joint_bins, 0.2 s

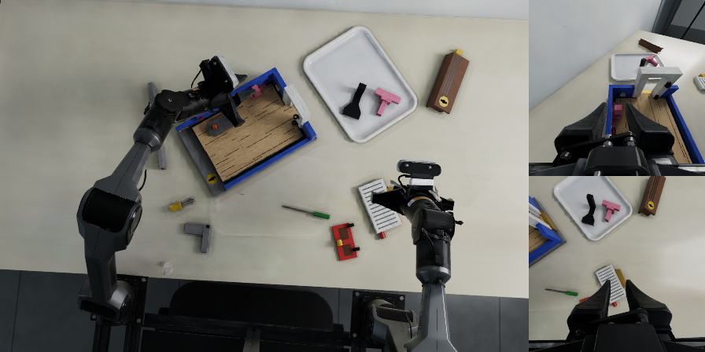R joints -5 74 -47 2 47 -5, 281 -319 156, 39 0 -92, -2 -100 -1, 27. L joints -14 125 -87 -75 36 97, 499 44 125, 46 -68 -57, -83 -56 0, 35. Camera 127 -26 1315, 14 1 -99, 7 -100 0

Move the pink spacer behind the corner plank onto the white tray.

128 128 128 128 128 128 72 128 128 128 128 128 129 89
